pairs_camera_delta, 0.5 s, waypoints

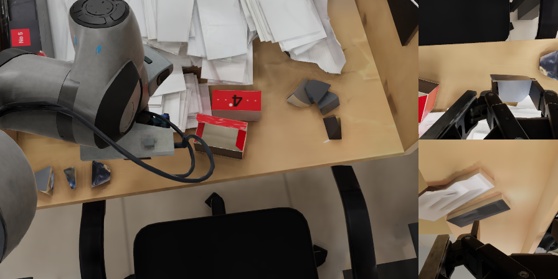R 466 -253 543, -2 -21 98, -99 16 1, 87. L -136 19 826, -2 50 87, -99 8 -7, 42. Camera 861, -5 -31 -95

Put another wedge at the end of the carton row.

R: grip=+1 | L: position x=-16 y=+32 z=+31 rotation rx=-2.8 ry=+1.9 rz=+1.2 grip=-41
